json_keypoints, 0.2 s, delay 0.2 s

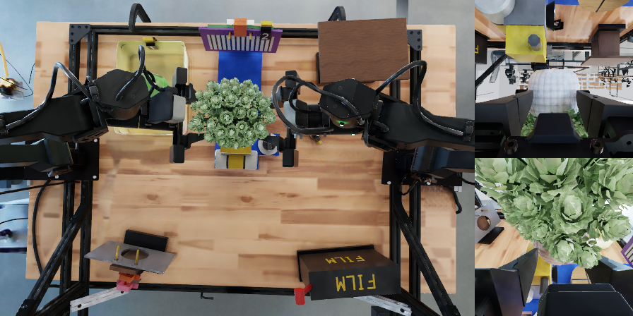R 77 -32 214, 2 92 -38, 100 -2 0, 52. L 78 52 213, -1 -92 -40, 100 -1 -2, 52. Camera -14 -5 737, 3 2 -100, 2 -100 -2
{"right": {"points": [74.3, -143.2, 260.3, 41.2, -31.5, 214.4, 112.8, -33.2, 214.5]}, "left": {"points": [80.1, 162.1, 261.2, 114.1, 51.9, 212.3, 42.6, 52.5, 213.7]}}

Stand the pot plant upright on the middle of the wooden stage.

{"right": {"points": [100.7, -143.3, 261.5, 67.9, -31.5, 216.0, 138.3, -32.8, 216.7]}, "left": {"points": [106.6, 159.7, 262.6, 139.7, 48.9, 215.1, 69.4, 49.9, 215.8]}}
